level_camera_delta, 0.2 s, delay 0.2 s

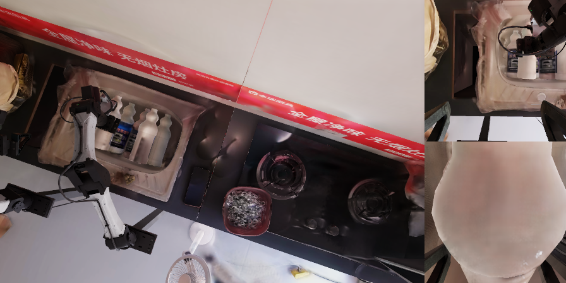R -470 1134 189, -16 98 -8, 94 13 -32, 91. L -638 828 115, 13 89 43, 95 1 -30, 98. Camera 1123, 0 99 10, 100 0 0

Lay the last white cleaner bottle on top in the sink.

R518396485514500492507 L500500500
